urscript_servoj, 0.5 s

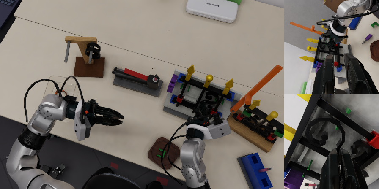R joints -29 -23 20 -21 81 -7 -58, 388 -131 136, 96 -5 -27, -26 -53 -80, 4. L joints -20 58 5 -15 -34 -25 -68, 237 87 230, 16 -98 -14, -59 2 -80, 15. Camera 75 -34 922, 34 12 -93, 32 -95 0
servoj([-0.5133, -0.4029, 0.3523, -0.3596, 1.4059, -0.1216, -1.0134]) # right
rq_move(244) # right
servoj([-0.3484, 1.0044, 0.0944, -0.2633, -0.5884, -0.4291, -1.1888]) # left
rq_move(210) # left

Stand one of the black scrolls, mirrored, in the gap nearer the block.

servoj([-0.5698, -0.3830, 0.3201, -0.3322, 1.4722, -0.1119, -1.0918]) # right
rq_move(255) # right
rq_move(211) # left
